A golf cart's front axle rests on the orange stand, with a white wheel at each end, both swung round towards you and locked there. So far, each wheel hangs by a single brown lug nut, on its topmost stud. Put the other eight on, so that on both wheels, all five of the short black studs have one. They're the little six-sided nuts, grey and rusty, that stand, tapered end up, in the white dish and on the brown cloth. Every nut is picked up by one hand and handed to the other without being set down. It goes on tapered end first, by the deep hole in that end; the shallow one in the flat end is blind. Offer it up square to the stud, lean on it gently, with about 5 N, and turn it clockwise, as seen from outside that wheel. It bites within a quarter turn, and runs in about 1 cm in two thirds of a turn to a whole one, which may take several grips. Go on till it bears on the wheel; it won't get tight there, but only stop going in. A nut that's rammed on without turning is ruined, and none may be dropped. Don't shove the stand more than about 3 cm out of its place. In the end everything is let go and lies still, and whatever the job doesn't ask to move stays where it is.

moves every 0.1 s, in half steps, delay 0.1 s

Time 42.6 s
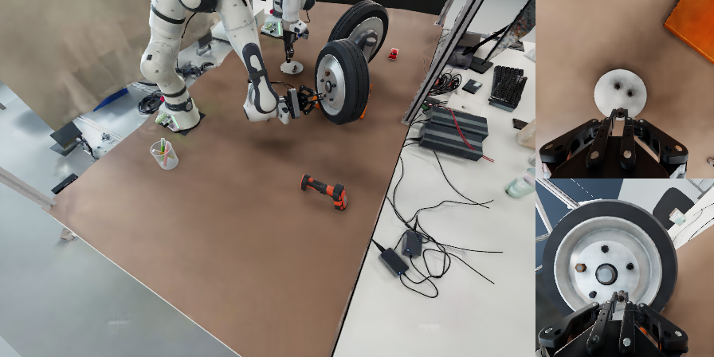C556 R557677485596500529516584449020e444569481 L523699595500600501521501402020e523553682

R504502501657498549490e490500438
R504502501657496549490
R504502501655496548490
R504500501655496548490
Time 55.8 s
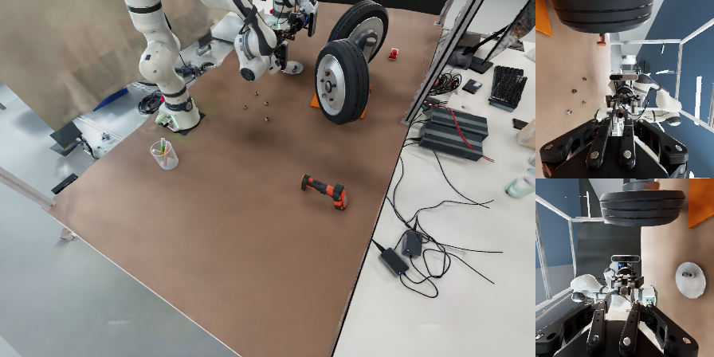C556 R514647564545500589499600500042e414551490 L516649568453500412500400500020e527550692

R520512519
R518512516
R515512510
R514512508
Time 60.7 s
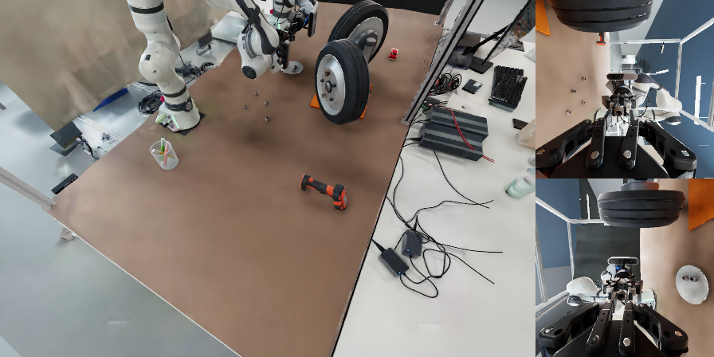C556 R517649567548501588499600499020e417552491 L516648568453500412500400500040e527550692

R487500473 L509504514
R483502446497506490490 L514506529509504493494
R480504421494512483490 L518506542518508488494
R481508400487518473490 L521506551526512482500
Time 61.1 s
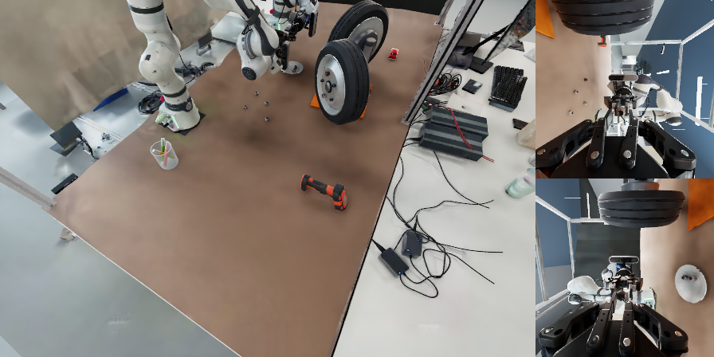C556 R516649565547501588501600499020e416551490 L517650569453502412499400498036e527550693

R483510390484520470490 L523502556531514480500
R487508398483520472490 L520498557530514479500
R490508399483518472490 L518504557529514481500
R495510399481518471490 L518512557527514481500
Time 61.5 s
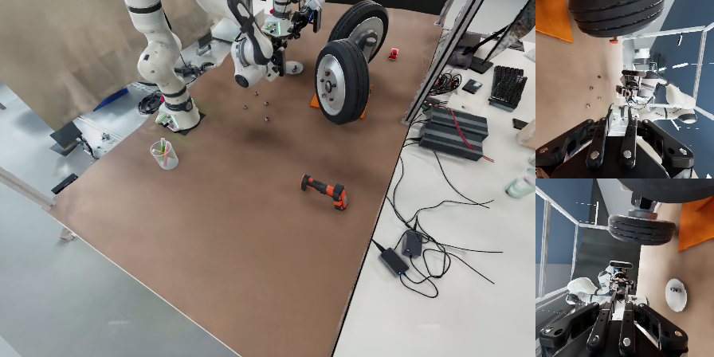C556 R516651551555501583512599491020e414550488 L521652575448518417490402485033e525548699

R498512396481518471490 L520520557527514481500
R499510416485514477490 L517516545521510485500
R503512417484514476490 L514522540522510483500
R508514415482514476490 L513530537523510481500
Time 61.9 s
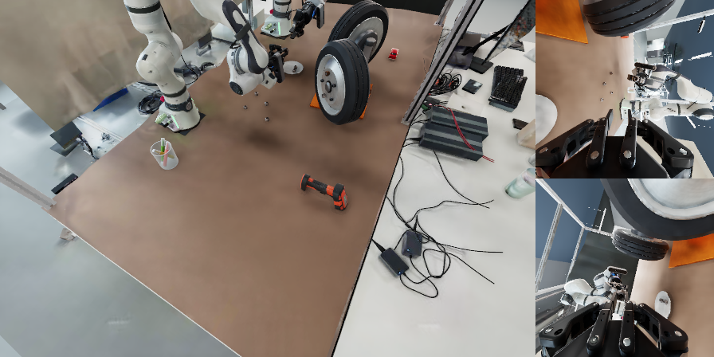C556 R516653538562501579521596482020e413550485 L525656581445532423480405474033e523547704

R512518406480516475490 L513538537525514480500
R510516420485514479490 L512526529519510484500
R513522419485514479490 L513530520520510482500
R516526416483514478490 L513534516521512480500
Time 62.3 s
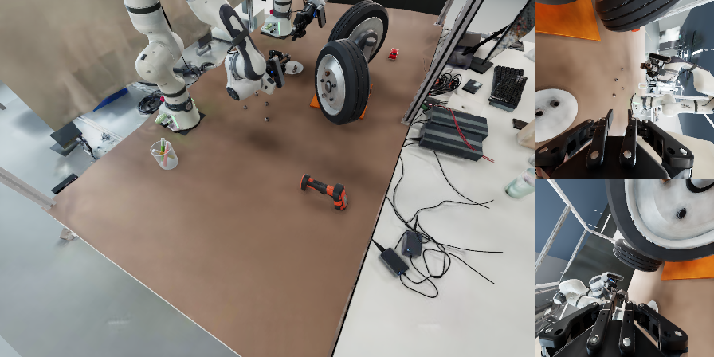C556 R519654527567501574529592473020e413550483 L526662587444545431470411466033e522547704

R522530407479516477490 L514542514524514477500
R520526422484512481490 L509532506518510481500
R527526420482514480490 L508538501519510480500
R533528416480514479490 L506548500521512478500
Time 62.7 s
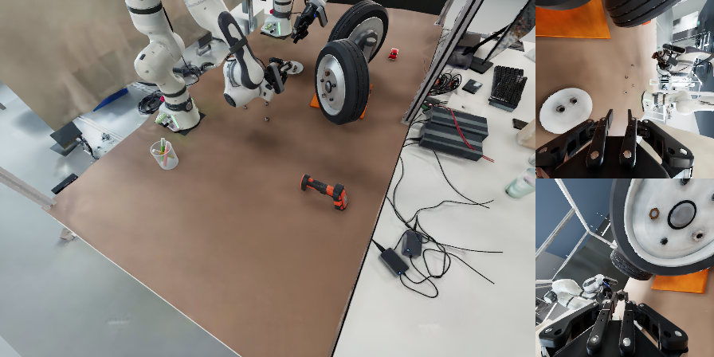C556 R520657515572501569534587463020e415551480 L528667590445556438460417460033e522547704

R539530408477516476490 L506556500523514475500
R533526423482512480490 L504544495518510481500
R535528422481512482490 L504546491518510481500
R541532419480512481490 L502550490520510478500
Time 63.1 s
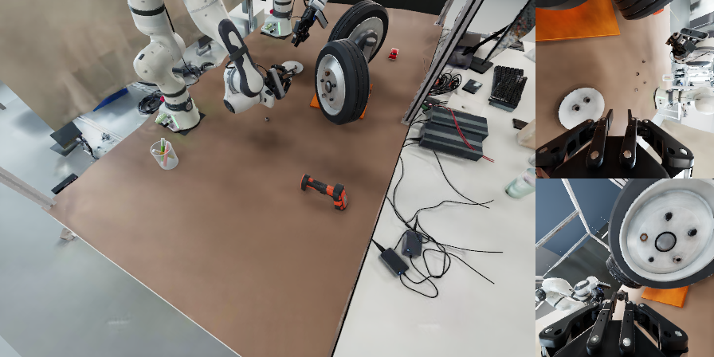C556 R524660504577501564538580454020e419553476 L530674592448567447450426456033e523547701

R546534411476514480490 L504556491521512474500
R540530426480512481490 L500546489517510479500
R544532423480512481490 L498546488517510479500
R548534422477514482490 L501550487518508477500
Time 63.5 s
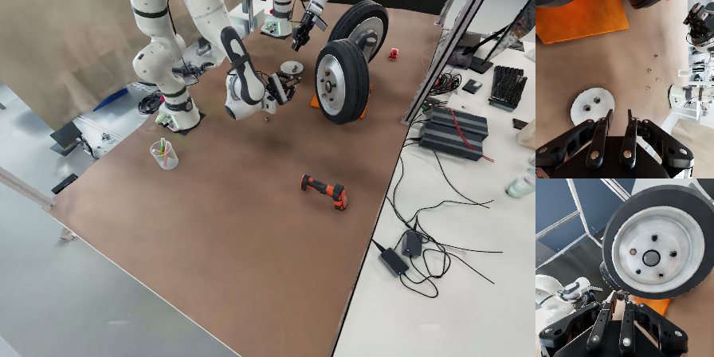C556 R529662494581501559540572444020e423555473 L531681592453577456440436452033e525548697

R554534412473516481490 L501556487521508474500
R547530426479514483490 L499544487517506479500
R555532425477516482490 L497546486517508479500
R564534424475518482490 L500548485518508475500
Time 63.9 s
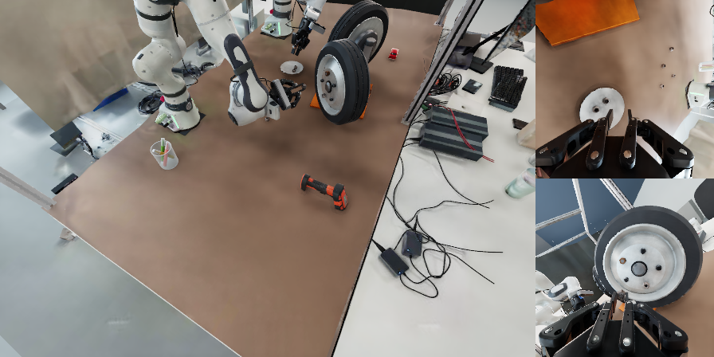C556 R535665484583501555542563435020e427558470 L531688593461585465432448449033e526550692

R573536419473522481490 L500554485520508471500
R558534435477518487490 L496540483513504479500
R560536442477518489490 L494538483514504480500
R560534451475520488490 L497536486515504478500
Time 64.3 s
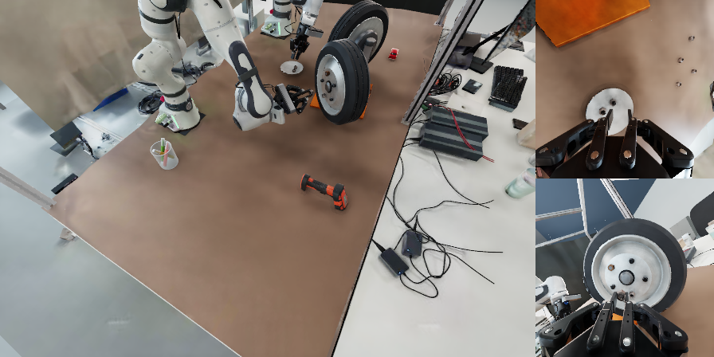C556 R542667477587499550542553427020e432562467 L532695593470592475424461448033e527552687

R561532453472520489490 L501534486516504476500
R556532462476518490490 L500528483513502479500
R551530475475518492490 L500524485513502479500
R548530482475518492490 L501520486514502480500
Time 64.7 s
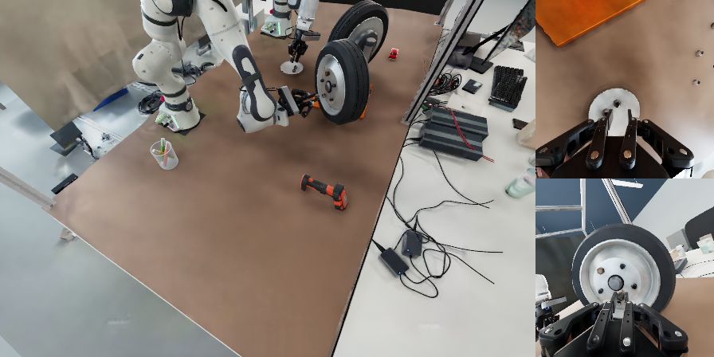C556 R549668471590498544540544420020e435564466 L532699593480596483420474447033e527553683

R542528486474518494490 L501516486514502482500
R539528489476516495490 L500514485513502484500
R534526490478516496490 L498514488512502485500
R529526488482514497490 L497510492511500489500
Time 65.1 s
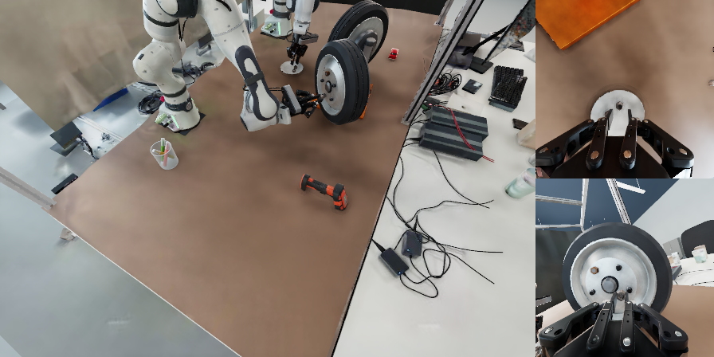C556 R553669471592498539537535414020e437565467 L532702592489599489417485446033e526554680

R528526490477516497490 L498510493515500484500
R530526490472520495490 L498510495521502480500
R525524491475516497490e517508522 L498506493517502483500
R519524495481512499490e516508519 L496504488511502487500
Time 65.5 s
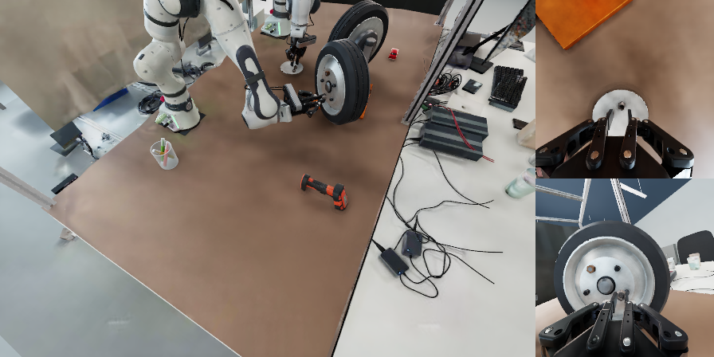C556 R556669470594498534534527410020e437566468 L532704593496600496416495446033e524555678

R513524490487510501490 L500502489507500494500
R510524485488508502490 L503502493504500495500
R508524480490508503490 L504500495
R508524480492508503490 L501498496
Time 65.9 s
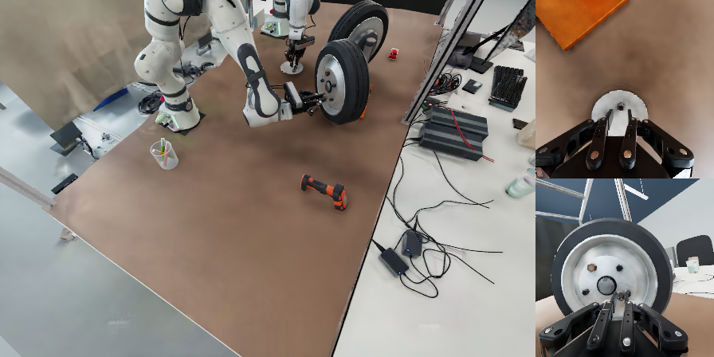C556 R557669472594498533532523408020e438566470 L532704592499600499416498446033e524556676

R508520486493506502490 L498498495
R507516494495504502490 L496498494
R504510500 L497500497
R502504501
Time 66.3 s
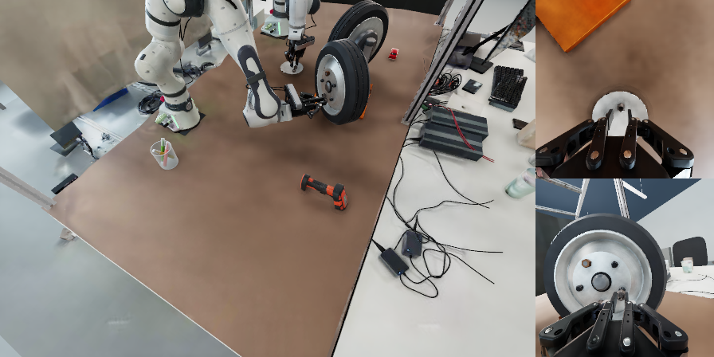C556 R558672469595500530529520407020e439567470 L532704592500600500416500446033e523556676

hold
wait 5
R504496501 L501510503500504500500
R509496504 L501520503500508500500
R509496504 L501522503500508500500
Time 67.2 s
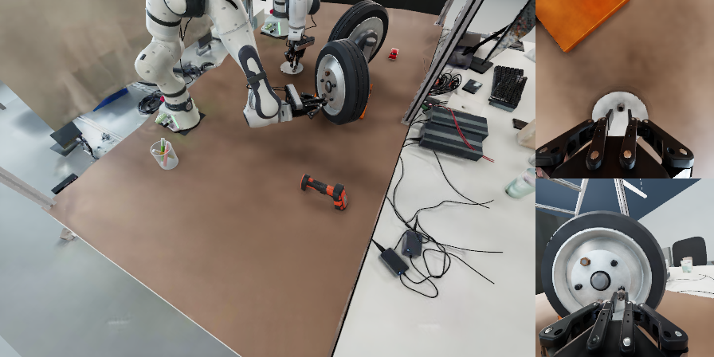C556 R558672469595501530529520406020e440567471 L532704592500600500416501446033e523557675

R509496504 L502526501499510502500
R505498504 L501526496497510501500
R503500503e509502516 L502524494497512503500
Re508502518 L503518493495510502500
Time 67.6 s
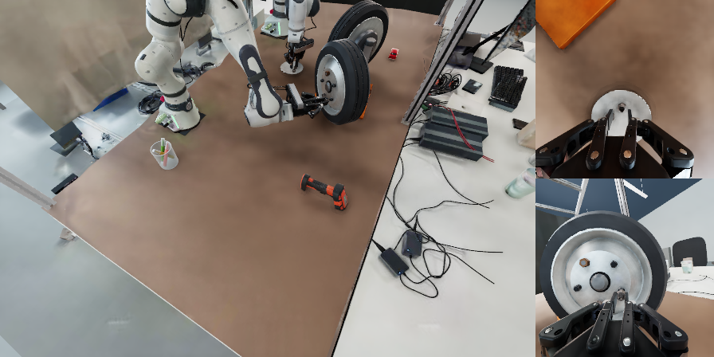C556 R559672469595501530529519406020e440567471 L532707593501600502414502448033e523558674

R503500503 L504518491495508502500
R502498505 L502518490495506502500
L502516490495504502500
R500498496 L502514490495504502500
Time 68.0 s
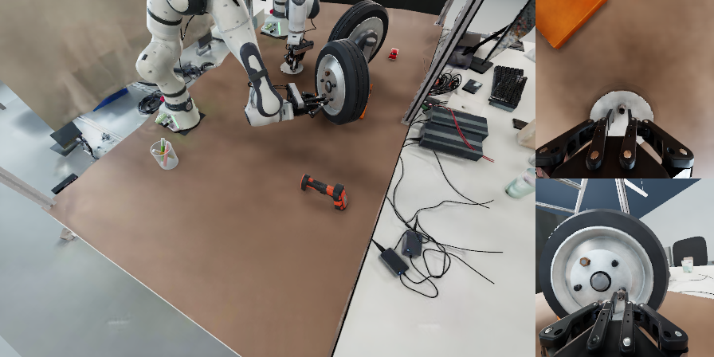C556 R559672470595501530529519406020e440567473 L532710593501600502413502450033e524559672

R500498496 L501514492
Re507504514 L501514492
Re507504514 L500512494
R500500504 L501508492
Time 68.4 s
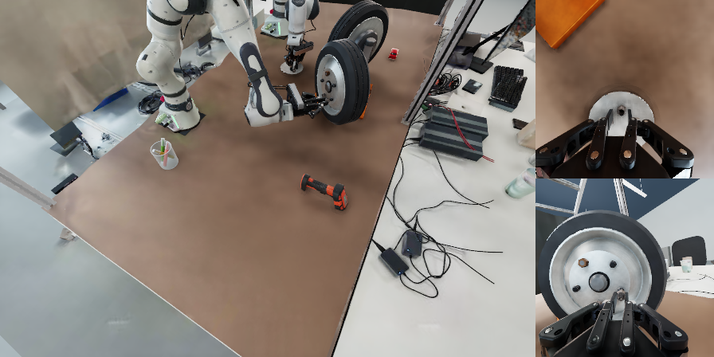C556 R559672469596501530529520406020e440567474 L532711593501600502413501450033e524559671

R500502506 L501504492
R497502501 L502502490
R497500497 L501502492
R498500495 L500504494
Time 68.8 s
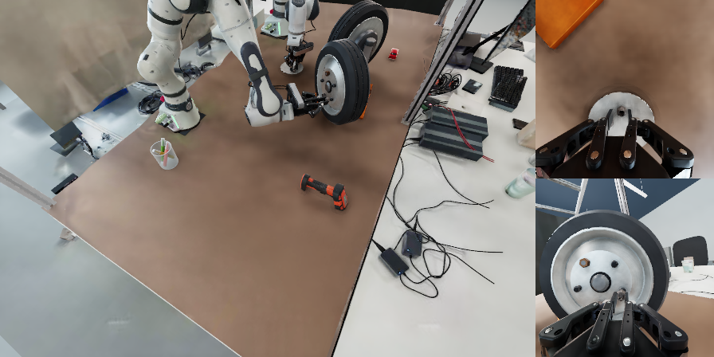C556 R559672470595501530529520407020e441567475 L532711593501600501413501450033e524559671

L499504497
hold
hold
L496500500
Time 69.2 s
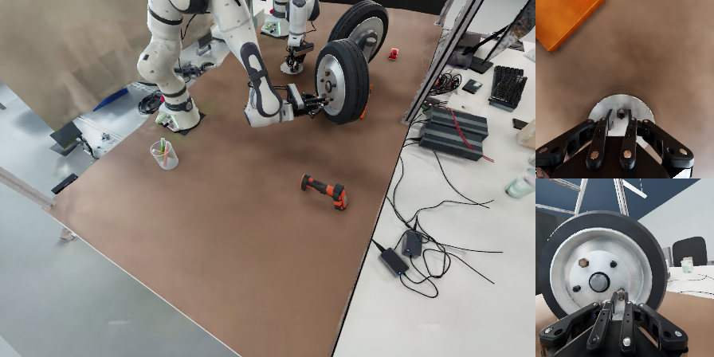C556 R559672470595501530529520406020e441567475 L533712592500600500412500452033e524560670

L497498501
hold
hold
hold
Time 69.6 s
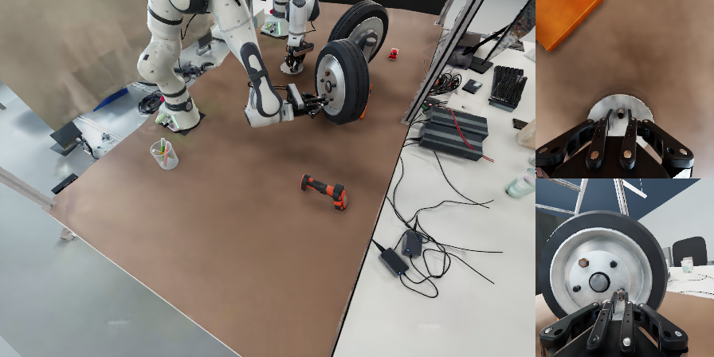C556 R559672470595501530529520406020e441567475 L532712592500600500413500452033e524560670

L499498502500500500467
L499498502501500498467
L499498502501500498470
L499498502501500498479
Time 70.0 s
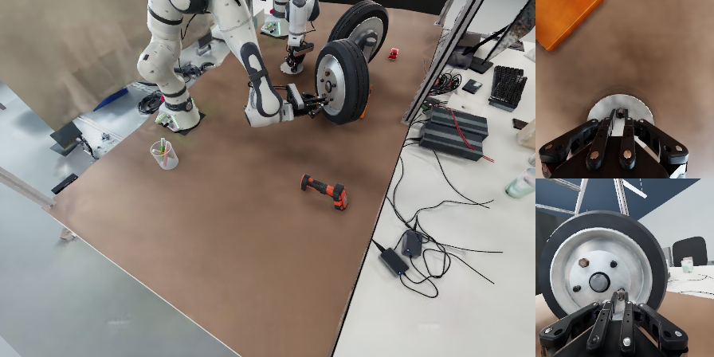C556 R559672470595501530529520406020e441567475 L532712592500600500413499451021e524560670

L499498502501500498479
L499498502501500498479
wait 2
L503498503
L505498504
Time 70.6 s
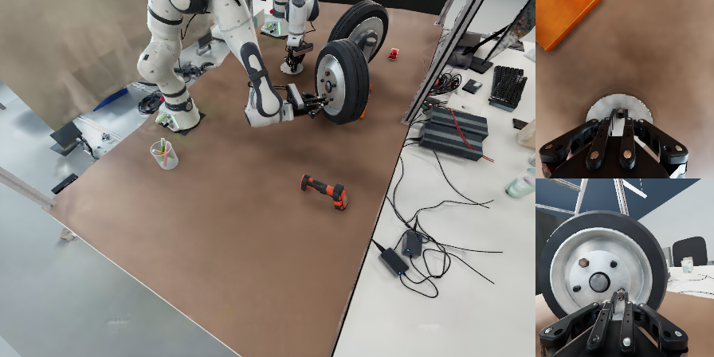C556 R559672470595501530529520406020e441567475 L532712592500600500412500452021e524560670

R505502504 L505490504
R510504506 L503482503
R511504504 L501466503
R512504503 L500454504
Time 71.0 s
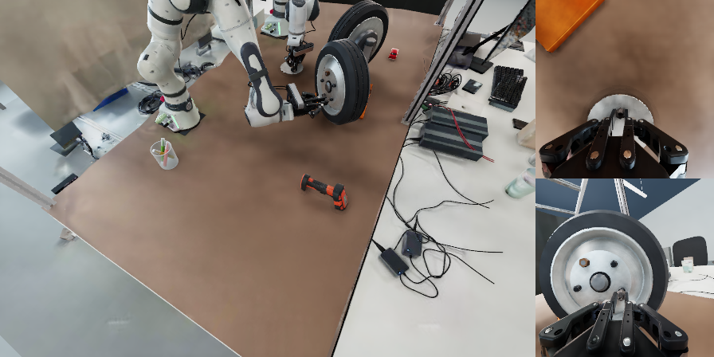C556 R559672470595501530529520407020e441567475 L532711591500600499412500452021e524560671

R511504500 L500450506
R512502498 L499450508
R510502497e512508513 L498458510
R510502497e513508516 L498466510
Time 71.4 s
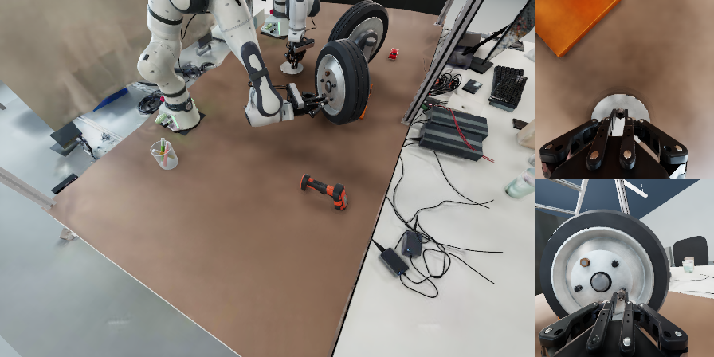C556 R559672471595501530530520407020e441567476 L533706591500600499412500452021e524557674

R509502499 L497472512
R509502499 L497474512
R508500497 L497474512
R506500496 L497476512
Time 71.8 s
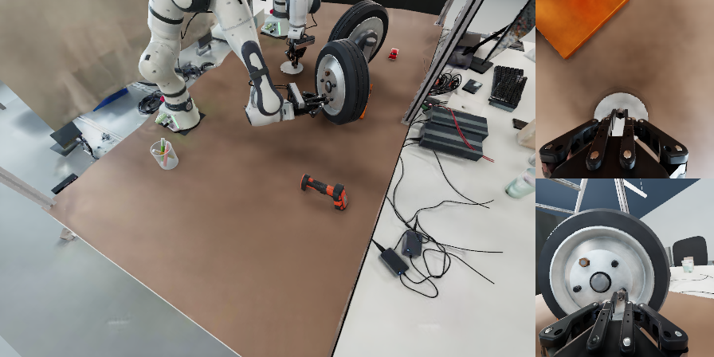C556 R560672471595501530529520406020e442567477 L533702591500600499412500452021e523556677

L497480512
L497486512
L497490512
L498494510
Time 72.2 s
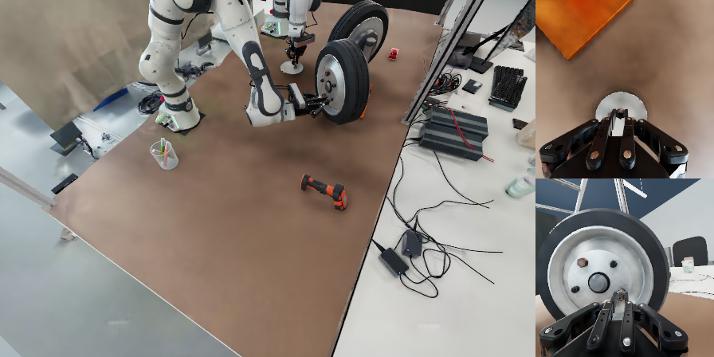C556 R561672470595500530529520406020e442568477 L533700591500600499412500452021e523555678

L498494510
L497494507
L498494506
L499496504
